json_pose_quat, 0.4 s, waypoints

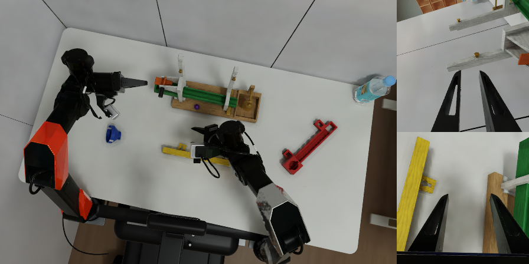R 313 3 100, 20 80 -56, 87 12 48, 44. L 413 177 240, 24 -97 -11, 21 16 -96, 21. Camera 163 -35 1047, 17 3 -98, 21 -98 1
{"right": {"position": [0.313, 0.003, 0.100], "rotation": [0.161, -0.495, -0.733, -0.438], "gripper": 0.044}, "left": {"position": [0.413, 0.177, 0.240], "rotation": [0.161, 0.002, 0.744, -0.648], "gripper": 0.021}}

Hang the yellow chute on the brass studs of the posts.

{"right": {"position": [0.270, -0.040, 0.077], "rotation": [0.241, -0.606, -0.688, -0.320], "gripper": 0.045}, "left": {"position": [0.414, 0.177, 0.239], "gripper": 0.022}}
